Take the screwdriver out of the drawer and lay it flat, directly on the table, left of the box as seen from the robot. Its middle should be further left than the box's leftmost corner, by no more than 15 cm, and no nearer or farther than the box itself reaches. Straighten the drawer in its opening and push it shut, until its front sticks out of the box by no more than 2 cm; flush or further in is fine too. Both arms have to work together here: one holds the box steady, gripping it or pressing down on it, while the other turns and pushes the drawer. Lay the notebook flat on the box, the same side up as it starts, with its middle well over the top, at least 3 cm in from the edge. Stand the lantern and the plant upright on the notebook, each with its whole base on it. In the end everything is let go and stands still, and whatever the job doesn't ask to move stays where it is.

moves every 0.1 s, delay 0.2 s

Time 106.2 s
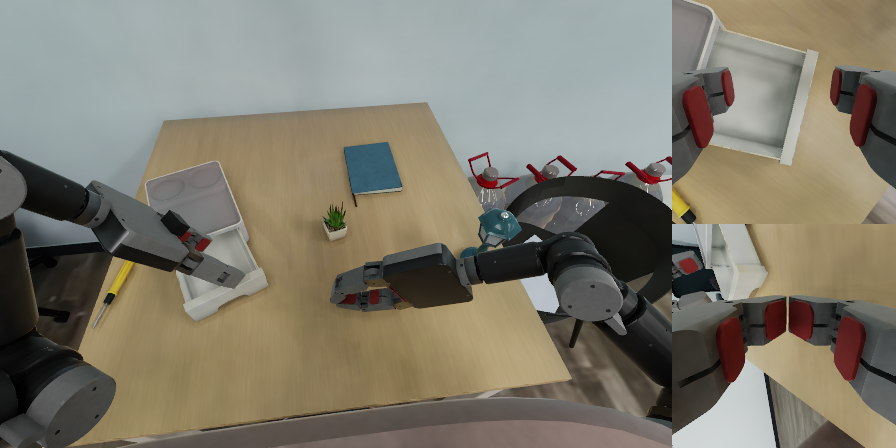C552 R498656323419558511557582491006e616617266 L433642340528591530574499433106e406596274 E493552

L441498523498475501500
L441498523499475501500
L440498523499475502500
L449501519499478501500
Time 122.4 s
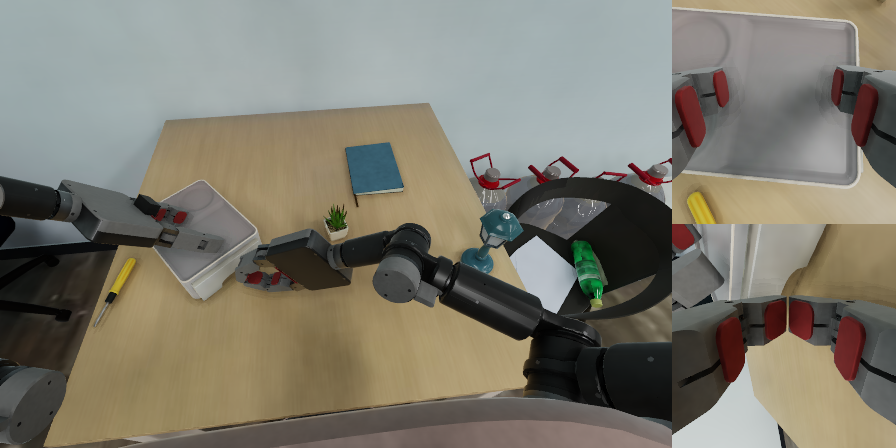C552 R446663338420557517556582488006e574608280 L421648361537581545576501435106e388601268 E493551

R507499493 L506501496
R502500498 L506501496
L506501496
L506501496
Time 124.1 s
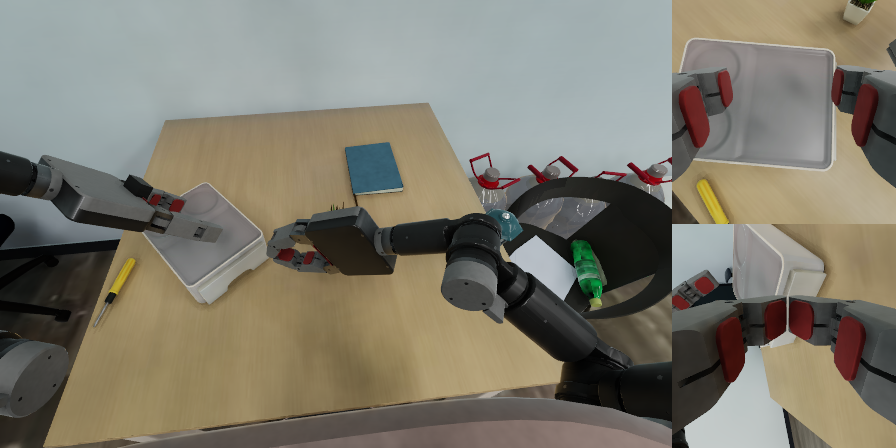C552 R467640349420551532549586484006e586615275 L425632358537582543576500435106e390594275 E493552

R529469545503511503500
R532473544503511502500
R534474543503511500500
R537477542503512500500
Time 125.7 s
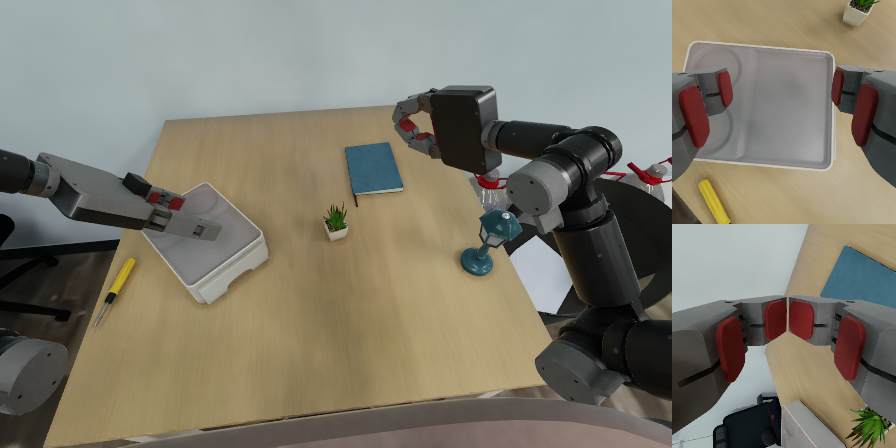C552 R540609413461543581532589468006e592606287 L425632358537582543576500435106e390593275 E493552

R558500520499512497500
R559501517499512498500
R559503515499512498500e503496503
R560505512498512498500e502495503
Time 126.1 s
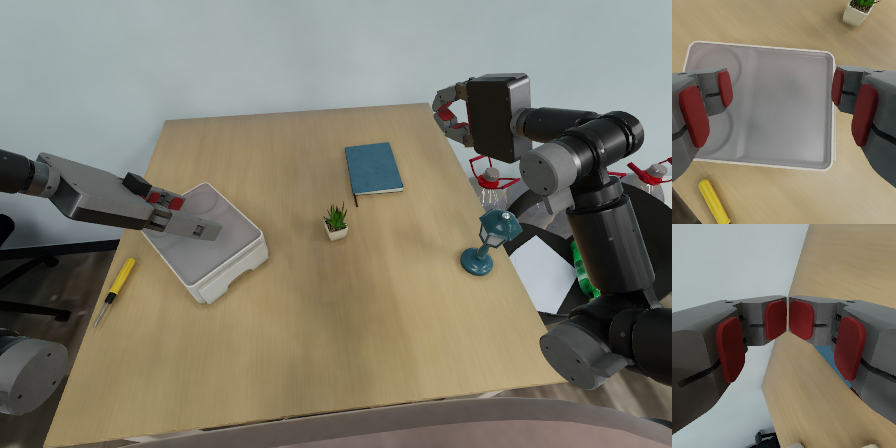C552 R565609422478545587528588461006e596604289 L425632358537582543576500435106e390593275 E493552

R559506509498512498500
R559508506497512498500
R560510504496512498500
R560513500496514497500
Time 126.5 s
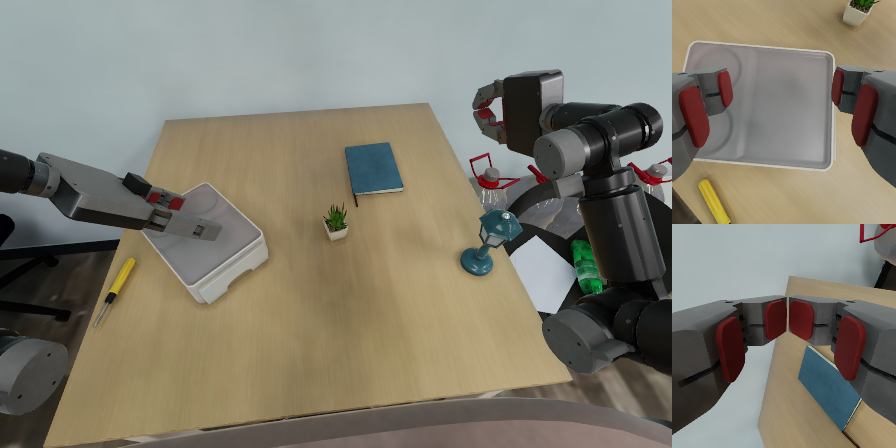C552 R595612426498549587522585452006e598602291 L425632358537582543576500435106e390593275 E493552

R558517496496515497500
R555521492494514499500
R555523490493513500500
R554524488493512500500
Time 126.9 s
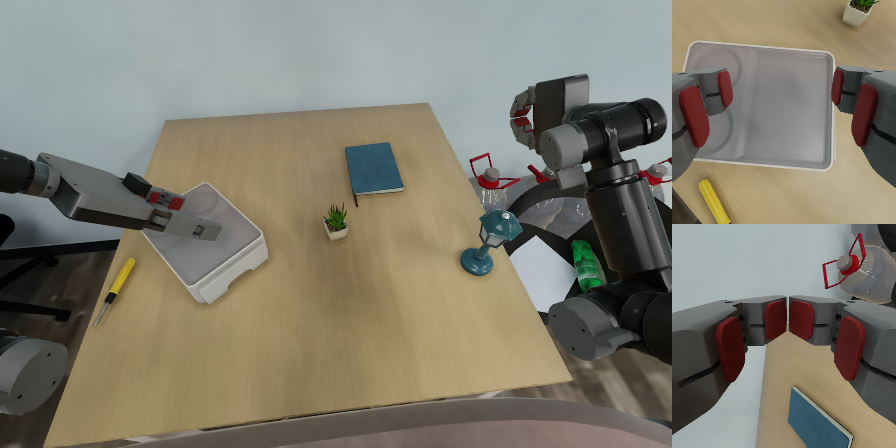C552 R620620425518555581513580442006e601599293 L425632358537582543576500435106e390593275 E493551

R552527486493511501500
R549527485494510501500
R548528483495509500500e508498499
R538523486496508500500
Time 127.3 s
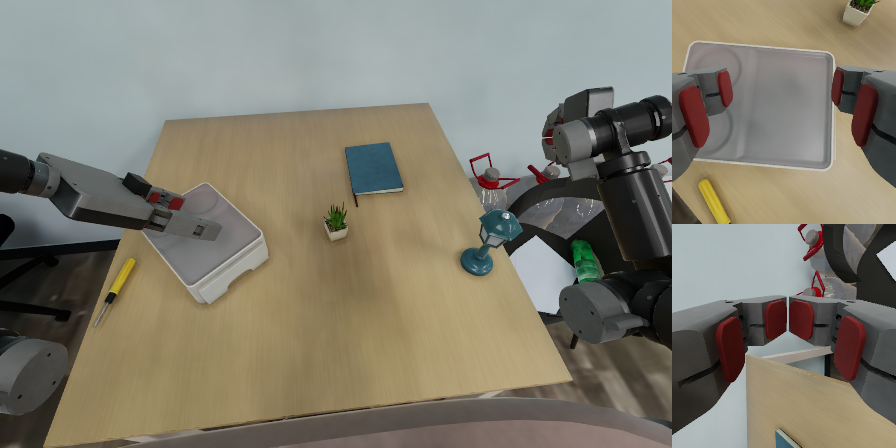C552 R641630419530563572503575434006e605597294 L425632358537582543576500435106e390593275 E493551

R528518489496506501500
R515509494498503500500
R504501499
hold
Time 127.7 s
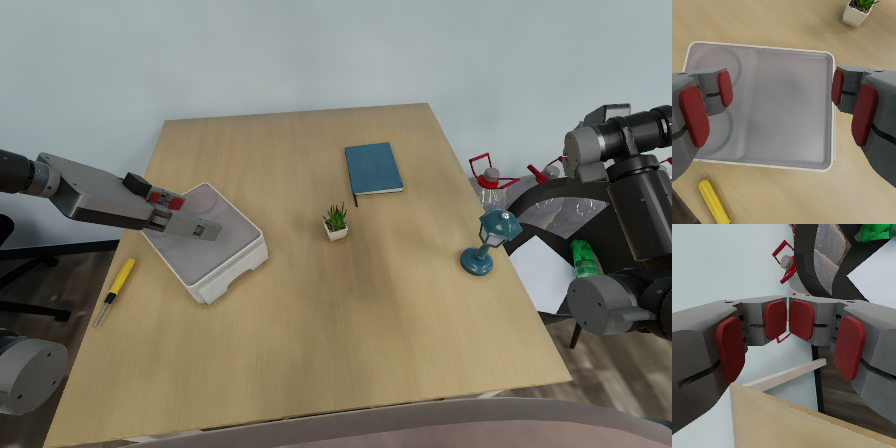C552 R657640413537567564494570429006e608597294 L425632358537582543576500434106e390593275 E493551

hold
B502502506
B504504511
B506506516
B507507518
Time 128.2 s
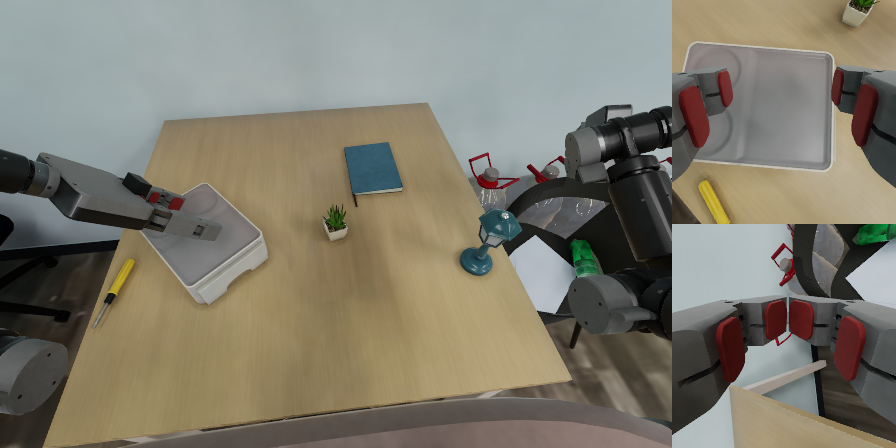C552 R658641413538567564494571429006e608597295 L426633360538582543575500434106e390594277 E493551

B507507520
B507507521
B508507521
B508507521
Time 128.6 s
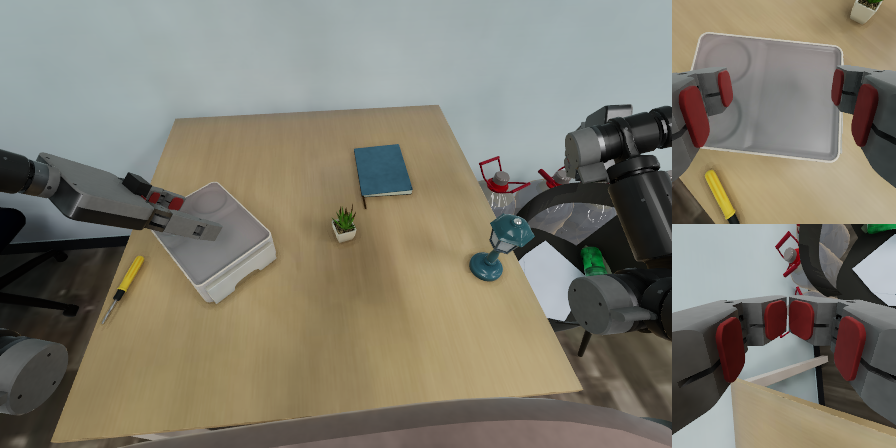C552 R652639417536567565495571429006e605596297 L421632360537582544576500435106e387593276 E493551

B508507521
B507507521
B507507521
B508507520
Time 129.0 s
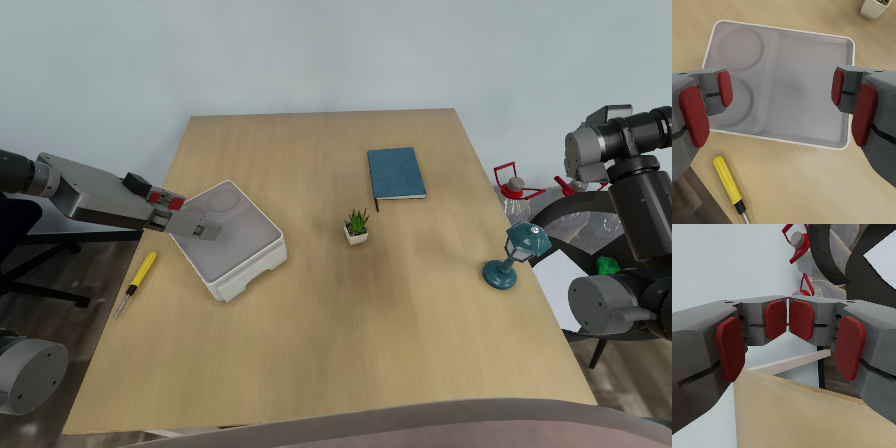C553 R656642413537567564494571429006e608599293 L425635358537582543575500434106e390596275 E493551

B508507521
B508507521
B508507521
B508507521
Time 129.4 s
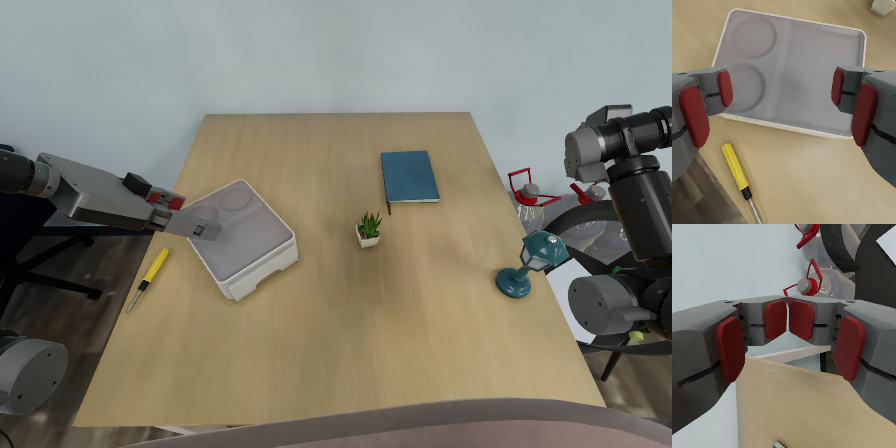C552 R659638418536567565495571429006e612595298 L428630360537582544576500435106e394592277 E493551

B508507520
B507507520
B507507520
B507507521
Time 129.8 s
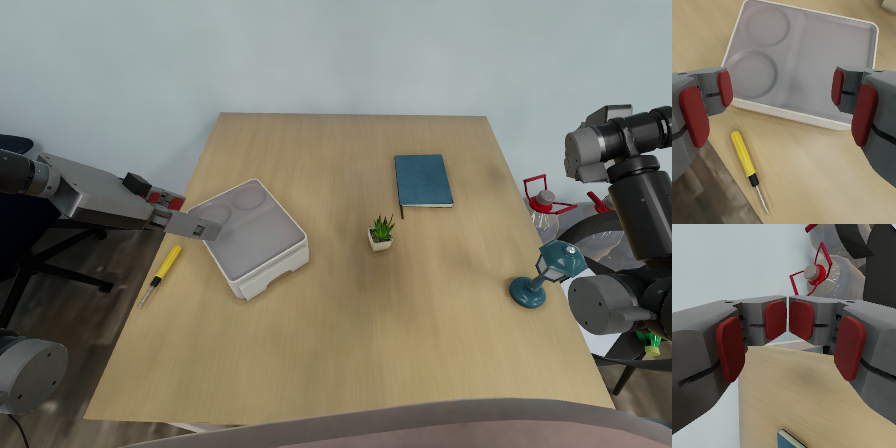C552 R654639417535567565496571429006e609596296 L424631356536582544577500436106e391593272 E493551

B508507521
B508507521
B508507521
B508507521
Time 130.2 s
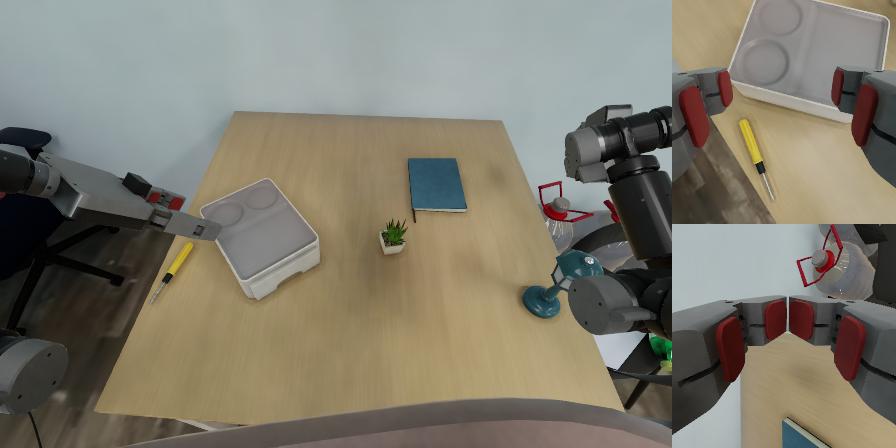C552 R654641418535567565496571429006e609598297 L424634357536582544577500436106e392595273 E493551

B508507521
B508507521
B507507520
B507507520
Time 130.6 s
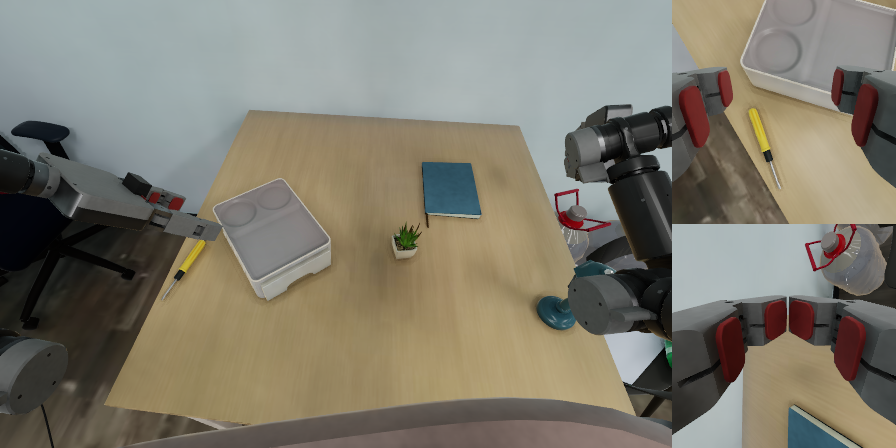C552 R653639417536567564495571429006e605596297 L422632360537582544576500435106e388593277 E493551

B507507520
B508507521
B508507521
B508507521
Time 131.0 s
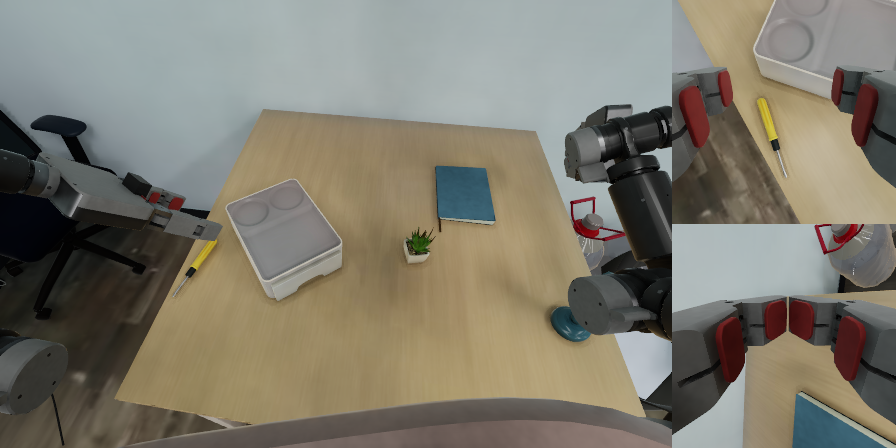C552 R653640418536567565496571429006e607597297 L423632358536582544577500436106e390594275 E493551

B508507521
B508507521
B508507521
B508507521
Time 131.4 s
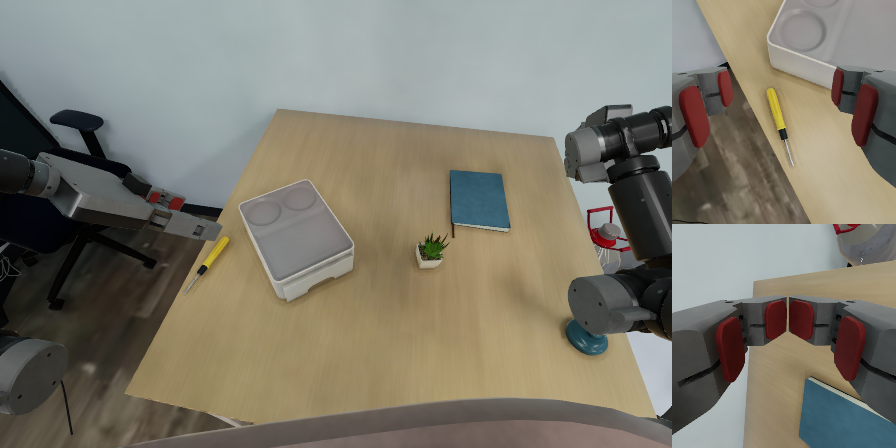C552 R654638418536567565495571429006e607595298 L423631361537582544576500435106e389592278 E493551

B508507520
B508507520
B507507521
B505505515
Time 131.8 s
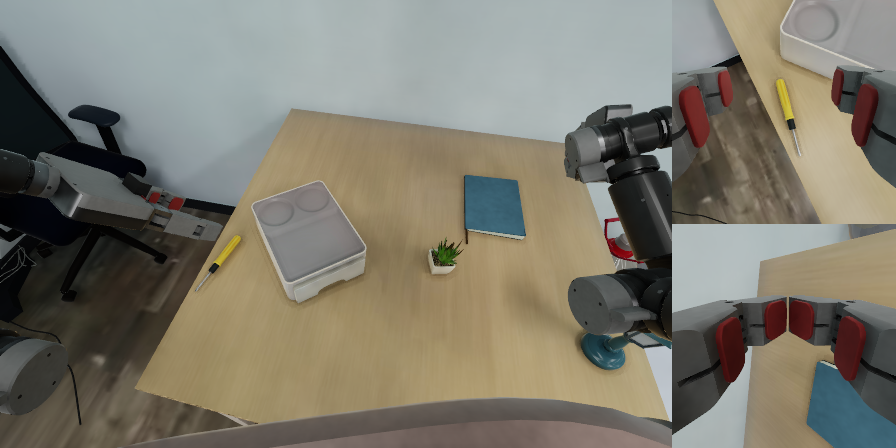C552 R656638413536567565496571429006e609595292 L425631354537582544576500436106e391592271 E493551

B504503509
B502501505
hold
hold
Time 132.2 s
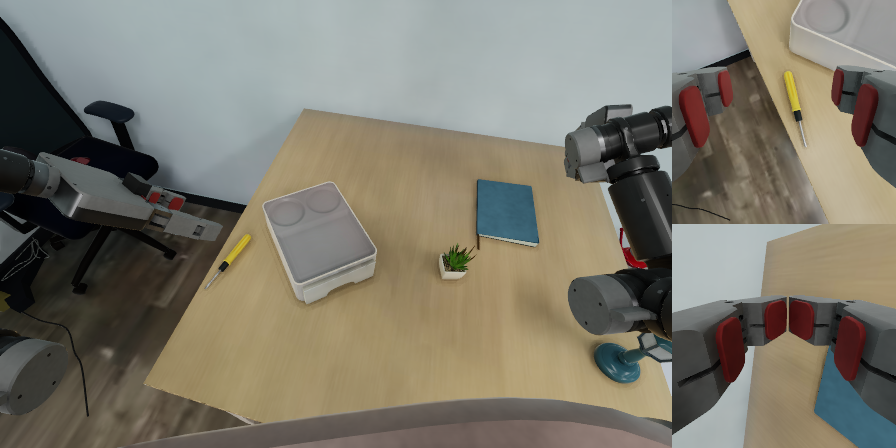C552 R657641419536567565495571429006e609598298 L426634361537582544576500435106e392595278 E493551

hold
hold
R500506500e501505501 L500507500e499507499
R500513500e501512501 L501514500e499514499
R500511499e500512502 L500511499e499512502
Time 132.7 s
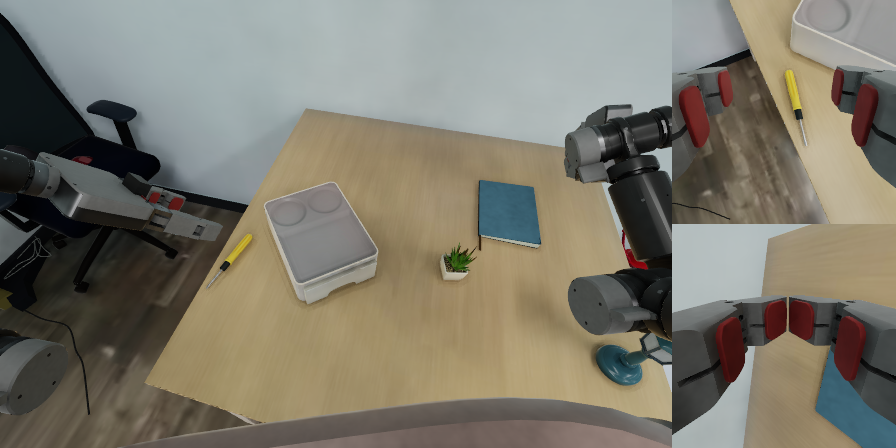C552 R657642418537567565495571430006e609599298 L427634361537582543576500435106e392596278 E493552

R500507500e500508502 L500506500e500508502
R500503500e500504503 L500502500e500505502
R500502500e500505503 L500503500e500505502
R500503500e501505503 L500503500e500506502
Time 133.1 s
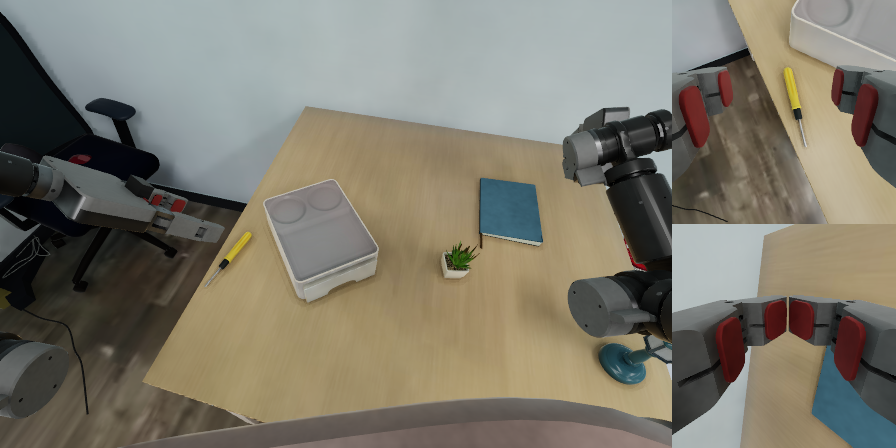C552 R655643421536567565495571429006e607599300 L425635363538582543576499435106e390596279 E493552

R500503500e501506503 L500503500e499506503
R500503500e500505502 L500504501e499506501
R500503500e500503502 L500503500e500504500
R500503500e500503502 L499503500e500504501
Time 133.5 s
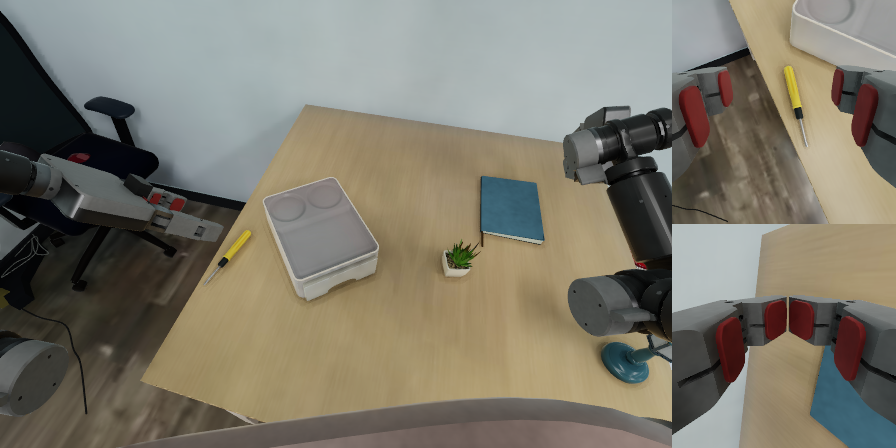C552 R652639415536567565495571429006e605595294 L422631356537582544576500435106e388592273 E493552

R500502500e500504502 L500503500e500505501
R500503500e501504502 L500503500e500505502
R500503500e501505503 L500503500e499505502
R501503499e500506503 L500503500e499506502
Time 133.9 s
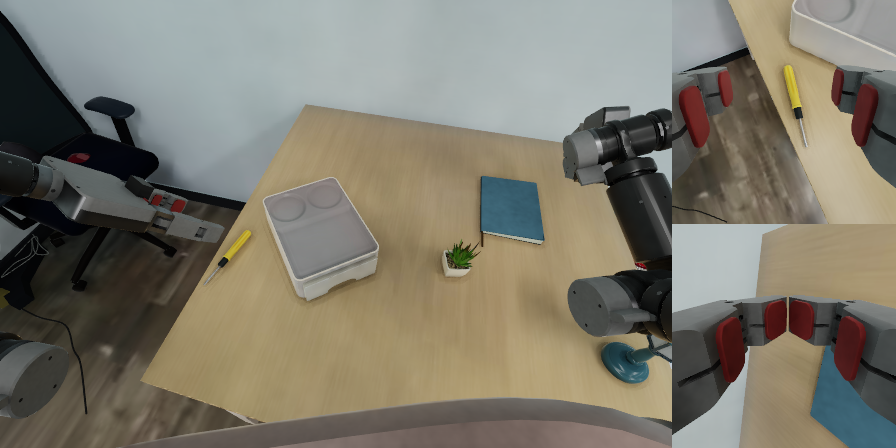C552 R652640415536567565495571429006e605596294 L422632356537582543576500435106e388593273 E493552

R500503500e500507503 L500503500e500506503
R500504501e500504502 L500503500e500506501
R500503500e500503501 L500502500e500504500
R500502500e501502501 Le500503501
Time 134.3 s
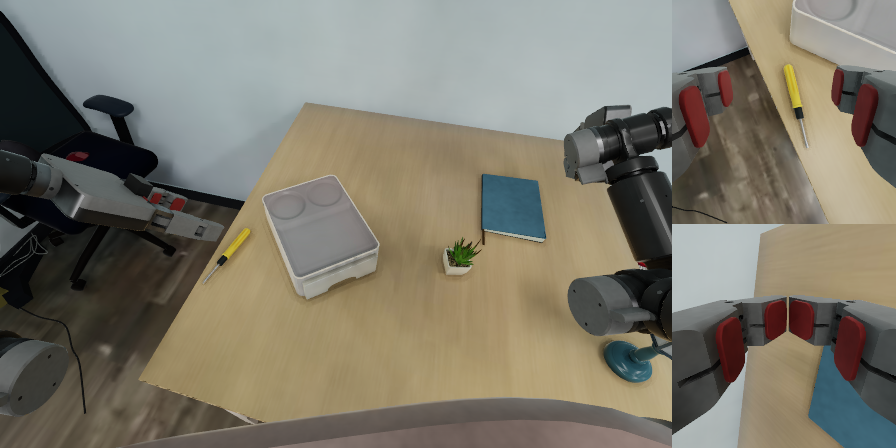C552 R652641417536567565495571429006e605598296 L422634359537582544576500435106e387595275 E493552

Re501502502 Le500503501
Re500502502 Le500503501
Re500502502 Le499503501
Re500502502 Le499503501
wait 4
R498512501
R497524503
R496532503499500501500
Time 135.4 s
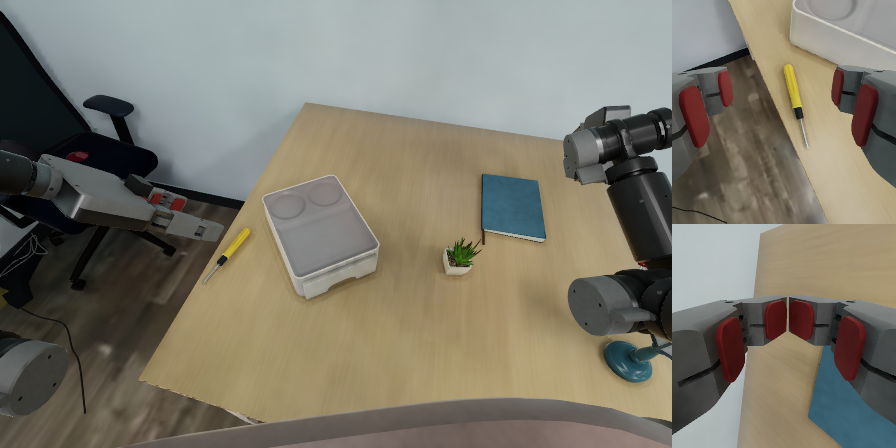C552 R652643418536567565495571430006e605598296 L422634359537582544576500435106e387595275 E493552

R495536503
R497531502
R499524500
R500520499
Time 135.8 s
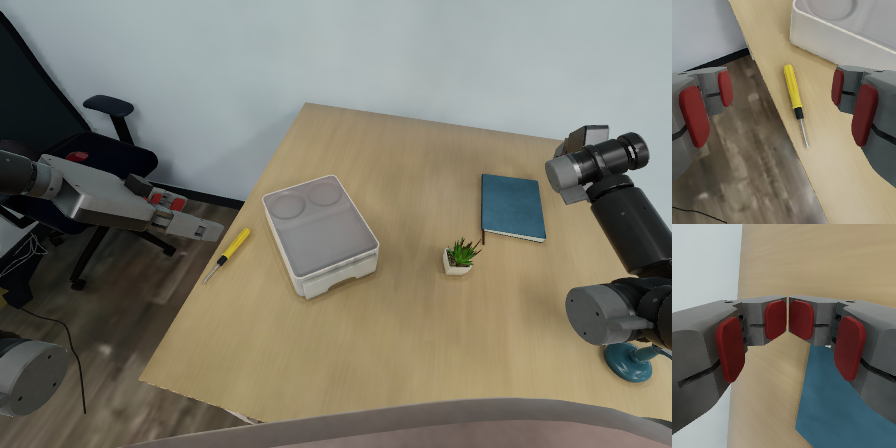C552 R650655419536568565495570429006e605600294 L422634359537582544576500435106e387595275 E493552

R500519499
R500511500
R500503499
hold
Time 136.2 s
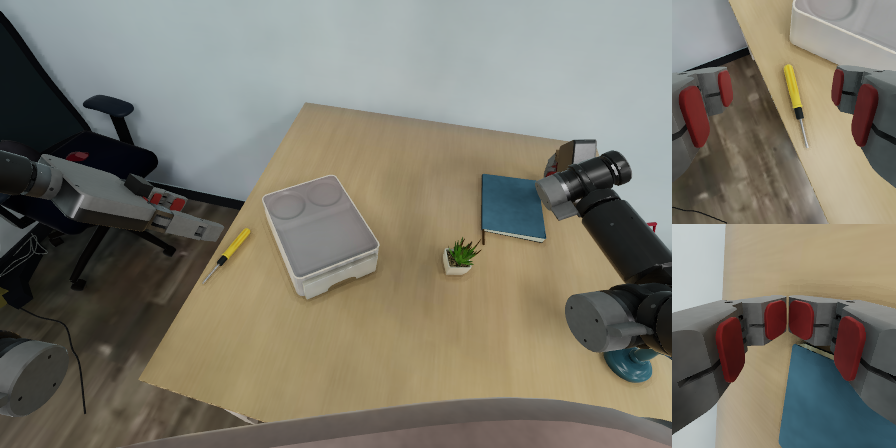C552 R650663419536568564495570429006e605602293 L422634359537582544576500435106e387595275 E493552

hold
R500502501
R500502501
R500502500
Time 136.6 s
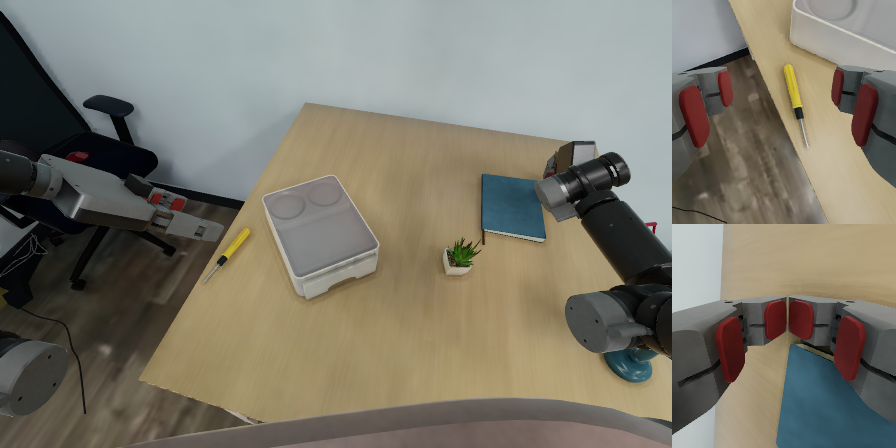C552 R650664419536568564495570429006e605602293 L422634359537582544576500435106e387595275 E493552

R500502500
R500503499
R500503499
R500502500
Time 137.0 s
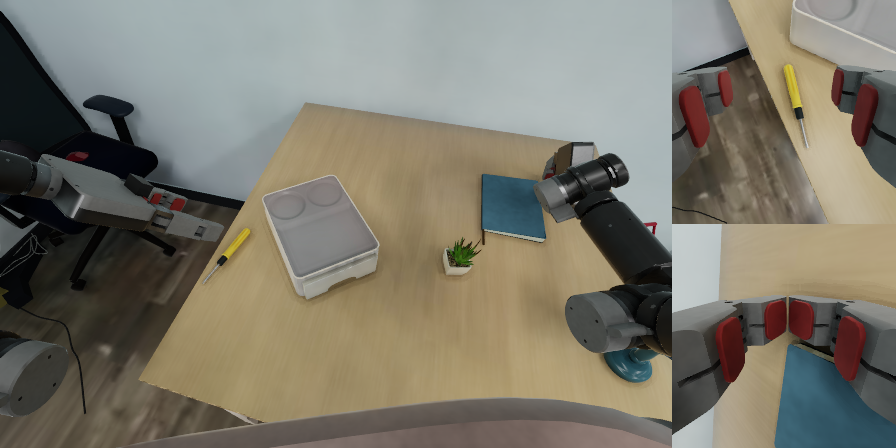C552 R650665419536568564495570429006e605602293 L422634359537582544576500435106e387595275 E493552

R500502500
R500502500
R500500500
R500500500
